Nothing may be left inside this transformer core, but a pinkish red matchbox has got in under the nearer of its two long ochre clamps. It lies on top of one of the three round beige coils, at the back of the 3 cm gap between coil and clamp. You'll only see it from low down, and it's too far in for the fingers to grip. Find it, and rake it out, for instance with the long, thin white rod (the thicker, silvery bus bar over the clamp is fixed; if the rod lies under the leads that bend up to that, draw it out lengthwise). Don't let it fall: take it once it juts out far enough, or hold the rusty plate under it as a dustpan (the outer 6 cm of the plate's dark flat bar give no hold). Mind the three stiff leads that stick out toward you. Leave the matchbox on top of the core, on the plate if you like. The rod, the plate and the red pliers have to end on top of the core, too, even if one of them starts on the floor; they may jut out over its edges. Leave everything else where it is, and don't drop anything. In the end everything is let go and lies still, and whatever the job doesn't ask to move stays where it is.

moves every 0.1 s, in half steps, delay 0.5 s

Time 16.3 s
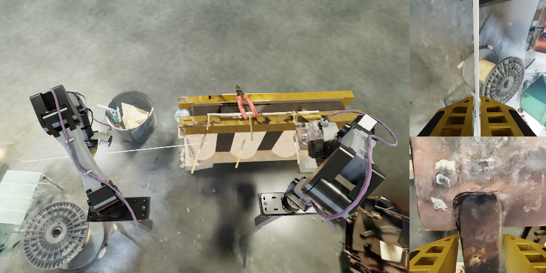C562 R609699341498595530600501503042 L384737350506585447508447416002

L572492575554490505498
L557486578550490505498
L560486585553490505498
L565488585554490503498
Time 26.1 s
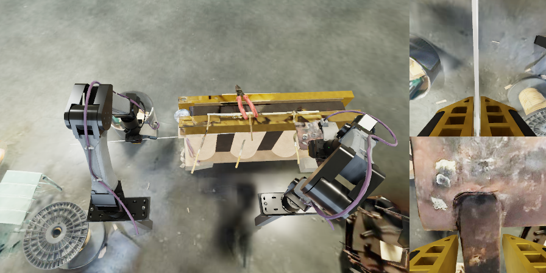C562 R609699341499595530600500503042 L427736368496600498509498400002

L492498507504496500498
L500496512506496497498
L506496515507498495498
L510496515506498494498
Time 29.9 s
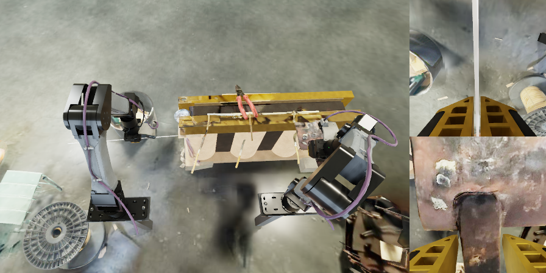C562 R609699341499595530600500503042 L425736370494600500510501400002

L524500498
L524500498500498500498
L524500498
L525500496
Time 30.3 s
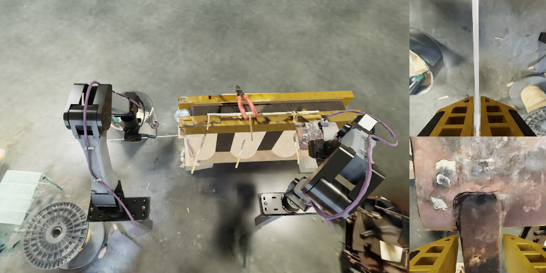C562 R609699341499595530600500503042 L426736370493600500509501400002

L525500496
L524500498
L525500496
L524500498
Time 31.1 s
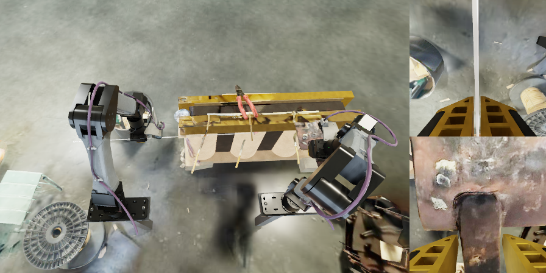C562 R609699341499595530600500503042 L433736369493600500507500400002

L507500499
L507500499
L507500499
L504500500
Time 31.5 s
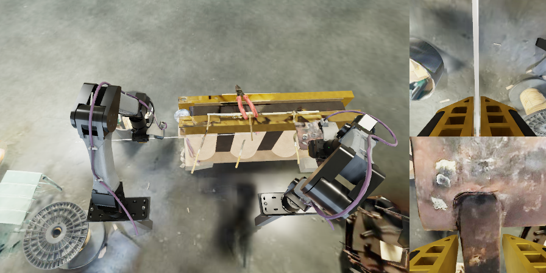C562 R609699341499595530600500503042 L434736369493600500508500400002

hold
hold
hold
R476500498 L493500501
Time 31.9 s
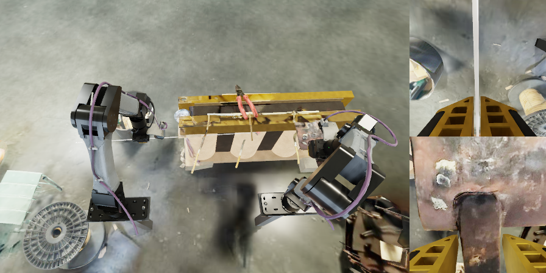C562 R609699341499595530600500503042 L435736369493600500509500400002

R453502498 L486502501
R425502494502502501490 L479502500
R408510484501506503490 L478500499
R432514478497510505490 L478502499
R434518474494514506490 L479502497
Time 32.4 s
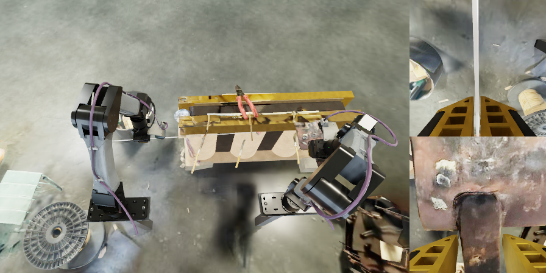C562 R609698341499595530600500504042 L435736369493600499509500400002

R431518475493516505490 L478504494500506500498
R440518475492512502490 L481504496500506500498
R437520473494514503490 L478504494499508502498
R440524473492518502490 L477504492499510502498
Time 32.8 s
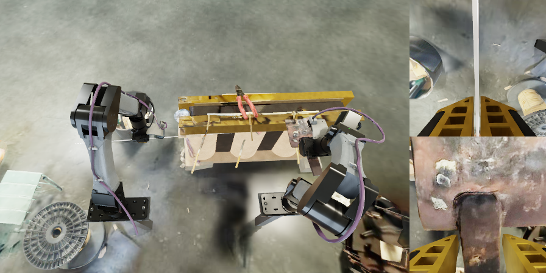C562 R597697343499594535599498510042 L433735369493600500511500401002

R452524475493516501490 L481504494500510500498
R468544480487516499490 L483504493500510500498
R486568485481520496490 L489506491500510500498
R494592490476516493490 L493506501500508500498
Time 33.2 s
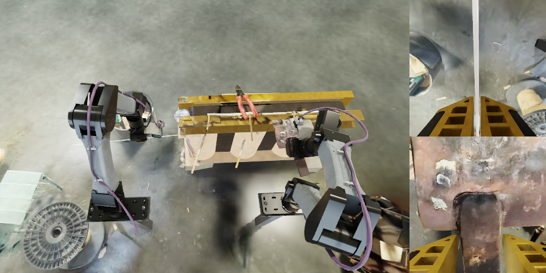C562 R585697342498594535600499509042 L431735369493600500513500401002

R498600499481514494490 L494506510500508500498
R508576509491512492490 L493506512500506500498
R508570518499510493490 L494506522500506500498
R508572523504506493490 L493510521497506501498
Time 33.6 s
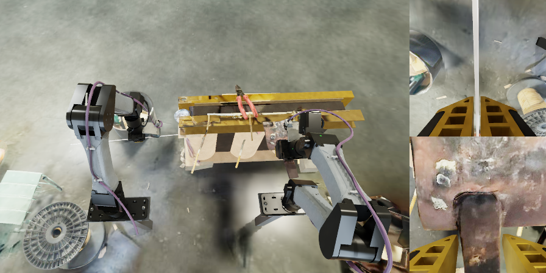C562 R578700340496595531600501508042 L429735370493600500512501401002

R509584517501506494490 L494514519493504501498
R509582505499504493490 L491522511490504501498
R509562508504504493490 L491530500488502500498
R507548516507504492490 L496532500488500500498
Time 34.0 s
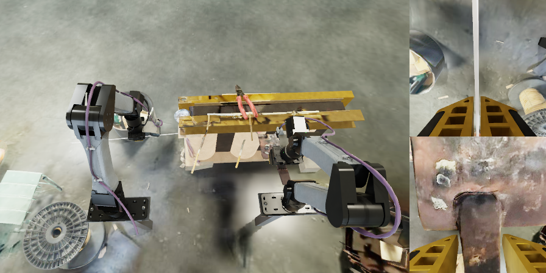C562 R576714339497599517600502505042 L429734372493600502512503401002

R507540516506504494490 L499530502490500501498
R506532506503504495490 L499530502492498502498
R505522507501504494490 L504530498492498502498
R503512511501504494490 L506530497494496503498
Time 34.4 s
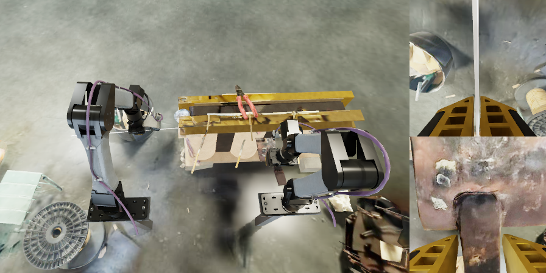C562 R576726340497599513600502505042 L429732378493600504510505401002

R503510506499504493490 L507530495494496503498
R504506509501504494490 L508530493494496503498
R505502512501504494490 L509530492493496505498
R505502507499504493490 L505532491493496505498
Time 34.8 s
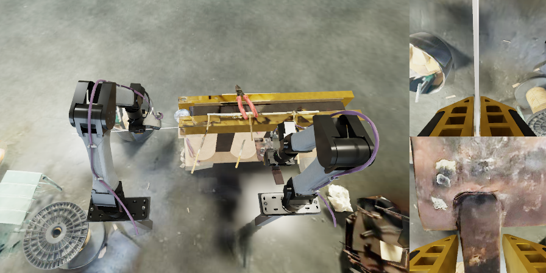C562 R576731343497599515600502505042 L430732379493600502509503400002

R504502505499504493490 L502532492494496503498
R505502498497504494490 L497532489494496503498
R507502495495504493490 L494532490492496502498
R508500498495504493490 L493532489492496502498
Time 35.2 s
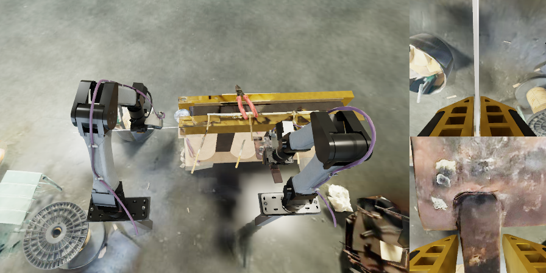C562 R575731345497599516600502505042 L432732380492600503509503400002

R508502493495504493490 L494532490492496502498
R509504489494504494490 L493526492495496502498
R509506489495504493490 L495514497
R509506489495504493490 L496504502
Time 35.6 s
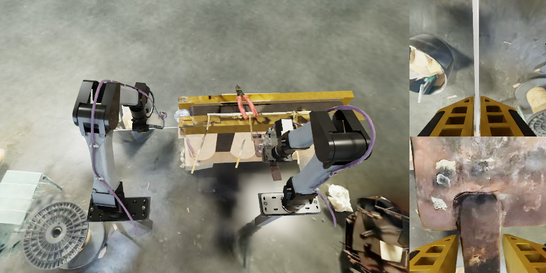C562 R575731347497598518600502505042 L433732380491600503509504400002

R509506489495504493490 L498502503
R509506489494504494490 L500502504
R509504489494504494490 L500502504
R506504490496502495490 L498502503
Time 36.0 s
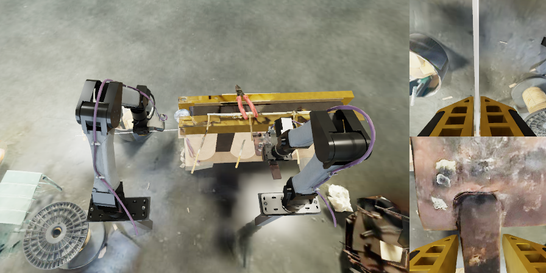C562 R575730348497598517600502505042 L433735378491600499510500401002

R504502489 L498502503
R502502492
R500502491
R499502493
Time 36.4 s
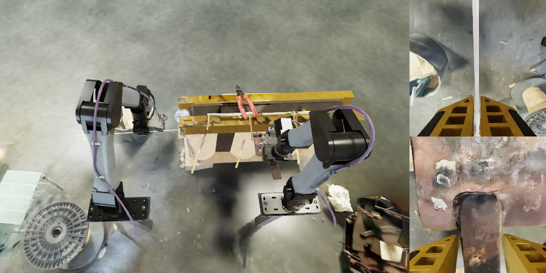C562 R575731348499599517600501504042 L433735378491600499510499401002

R500502496
R500502496
R500502496
R500502496
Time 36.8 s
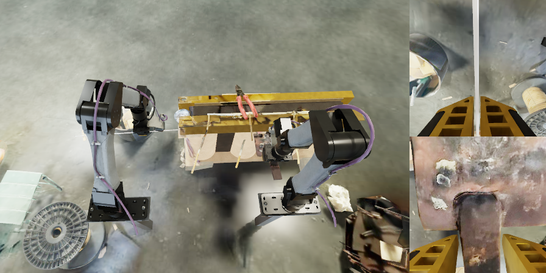C562 R576731347501599516600499503042 L433736378491600499510500401002

R500502496
R500502496
R500502496
R500502496
R500502496
R500502496
R500502496 L509500500
L520500502
L529498502
L535498504
L536500497499500502498
L533500491
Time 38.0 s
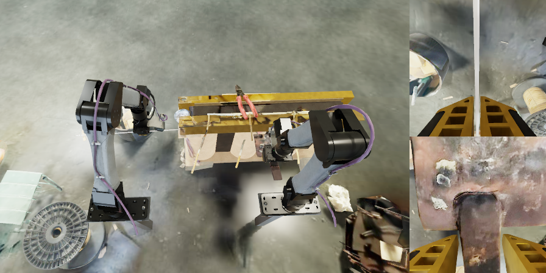C562 R576731346501599515600499503042 L432736378491600499510500401002

L530500483
L527500476497502501498
L524500470
L523500463496504500498
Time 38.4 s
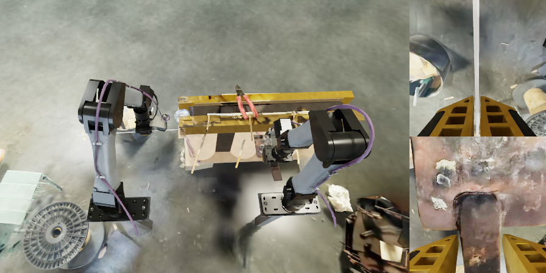C562 R576731346501599515600499503042 L437735379490599501510502400002

L520496461496506500498
L517492461496510500498
L513486468496510500498
L512482470496512500498
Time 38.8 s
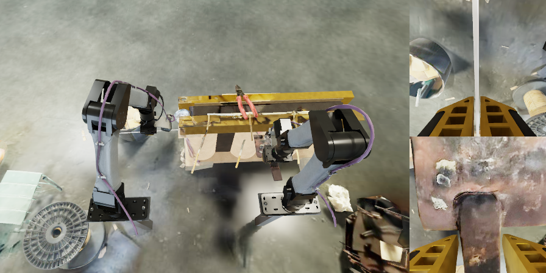C562 R576731346501599515600499503042 L440736378489599501510503401002

L512480470496512500498
L512480467496512500498
L512480467496514500498
L512480467497514498498
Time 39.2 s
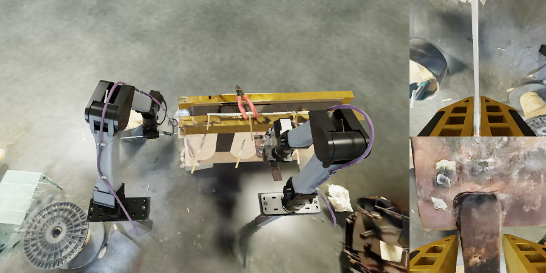C562 R576731346501599515600499503042 L442738374489599501511502401002

L510480474497512498498
L509480480497512498498
L511480485498510496498
L510480487498510496498
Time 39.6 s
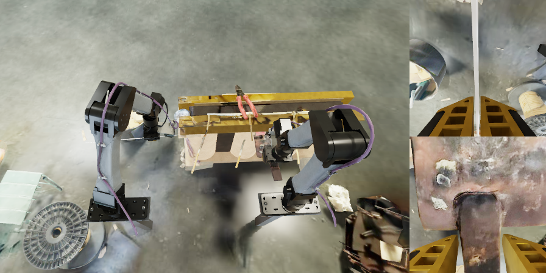C562 R576731346501599515600499503042 L443738372488599500510502401002

L510480487498510496498
L510480487498510496498
L510480490498510496498
L508484493497508498498
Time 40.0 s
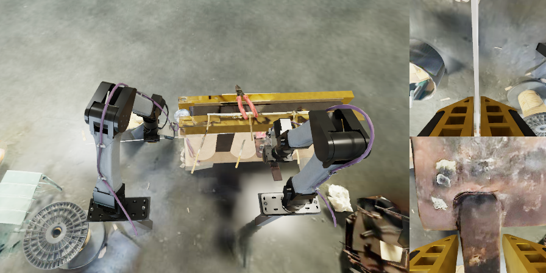C562 R576731346501599515600499503042 L443738371487599500510502400002

L504492489495506497498
L501500487494504499498
L499502490
L501500494
hold
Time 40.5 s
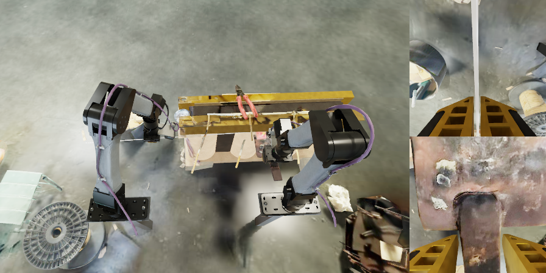C562 R576731346501599515600499503042 L444736371488599502507503400002

hold
hold
hold
L500504500
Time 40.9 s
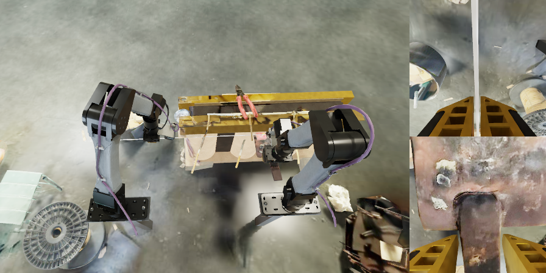C562 R576731346501599515600499503042 L444736369487599500505501400002

L497508501500498496498
R499502497 L484506500
R500506496504500500490 L471504502
R501508494506500501490 L459504504
R502510497509500500490 L455502507
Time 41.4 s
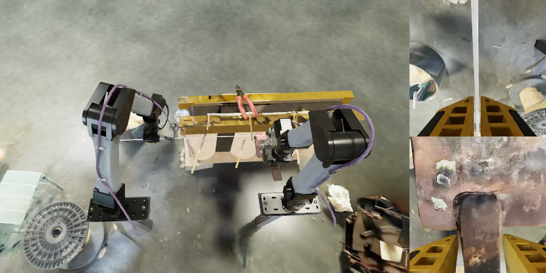C562 R576731346501599515600499503042 L444736369488599500505500400002

R501508503511500501490 L456500512505502498498
R501506507513500501490 L458500513507504499498
R501504507513500501490 L454500516504502500498
R501504507513500501490 L450500515
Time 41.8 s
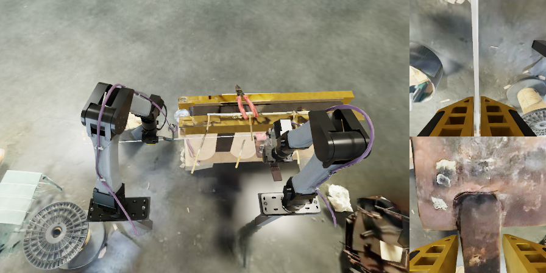C562 R576732344501599516600499503042 L440736367489599497507498400002

R502502504513500501490 L435500514497500501498
R505502498513500501490 L421498513495498502498
R507500492513500501490 L410498509489496503498
R509498492515500502490 L406498504485496503498
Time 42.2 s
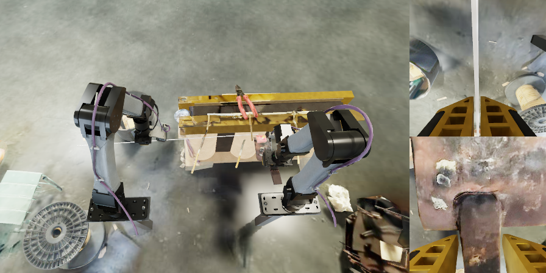C562 R576734343500598519600499503042 L434736366489599496507497400002

R505494503515500502490 L435504498485500503498
R504484514518500501490 L434514483478502502498
R500474521520498502490 L431520472472502500498
R502474522520498502490 L437522473472502500498
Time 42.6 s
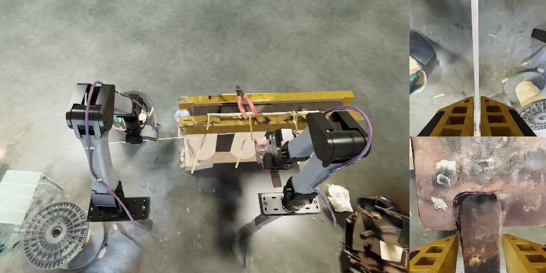C562 R576735340500598522600499503042 L423735367490599494511496401002

R500466516515500502490 L425522467472500500498
R499462511512500502490 L420520462468502500498
R498464508508500502490 L433520464469502501498
R498456499505500503490 L425520462468502500498
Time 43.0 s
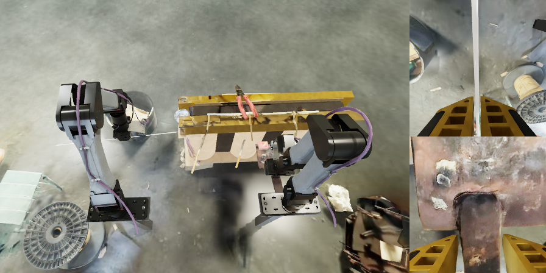C562 R577735336501597524600499503042 L412733368490599490512491401002

R498450487501500503490 L423518454466502499498
R497452489 L434518458468504500498
R497440494502500501490 L426518451464502498498
R497432494499500502490 L424518448460504498498
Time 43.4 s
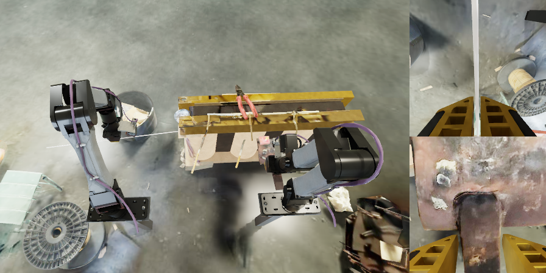C562 R578729340500594534600499503042 L401733367492598482515483403002

R497440501 L443520454466504499498
R500426509 L437518446463502497498
R502418504 L433516439459502495498
R500430504 L445516451465504496498
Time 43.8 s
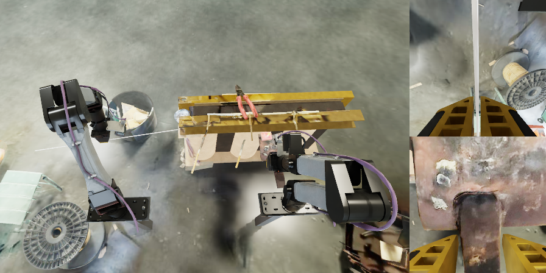C562 R578723338500593536600499503042 L390733364494596474517475405002

R505426512 L445516443464502498498
R508430509 L449514436461502496498
R519432515 L453516429462502494498
R523430529508498502490 L462518412462502494498
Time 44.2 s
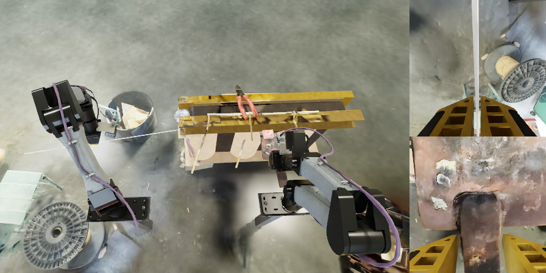C562 R578715337500593536600499503042 L380733362495593465517466408002

R535442540508496502490 L481516391461502492498
R541456546508494502490 L494518384461502492498
R553466557508492502490 L505518381461502492498
R560470568511490501490 L503510389467504493498
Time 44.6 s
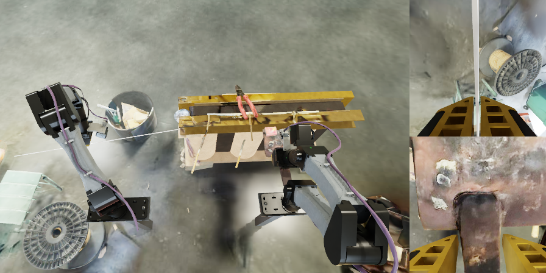C562 R579707338501594534600498501042 L371733359496590457519459411002

R547466571516488500490 L496504417476504498498
R553458585524488498490 L493478436481504496498
R559456591524488498490 L488454452489504496498
R555462582522490498490 L489450462490506497498
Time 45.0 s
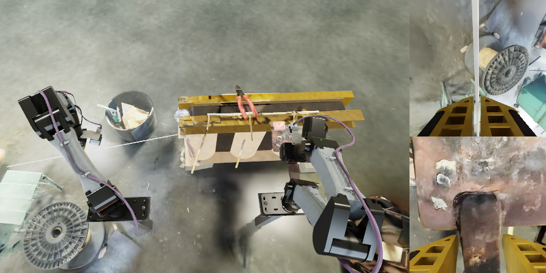C562 R587704340501595530600500498042 L370735346501585447519447417002

R556462580523492497490 L503432463492504493498
R553464576522492498490 L520422461491502488498
R558466576519492499490 L534412457491500483498
R565466580520494497490 L541416484498496487498
